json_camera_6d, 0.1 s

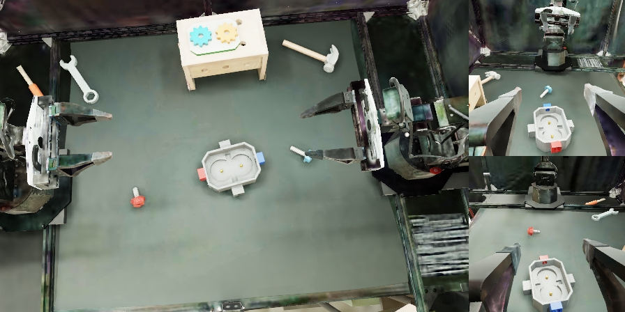R 127 -38 561, -99 12 9, -10 -98 19, 60. L -211 -33 534, 99 -12 5, 13 94 -31, 61. Camera 810, -1 -26 -97
{"right": {"position": [0.127, -0.038, 0.561], "rotation": [-0.115, -0.176, -0.978, -0.103, -0.977, 0.188], "gripper": 0.060}, "left": {"position": [-0.211, -0.033, 0.534], "rotation": [0.009, -0.309, -0.951, 0.133, 0.943, -0.305], "gripper": 0.061}}

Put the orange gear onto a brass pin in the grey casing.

{"right": {"position": [0.102, -0.087, 0.579], "rotation": [-0.372, -0.154, -0.915, 0.030, -0.988, 0.153], "gripper": 0.060}, "left": {"position": [-0.201, -0.053, 0.537], "rotation": [0.203, -0.323, -0.924, 0.200, 0.938, -0.284], "gripper": 0.061}}
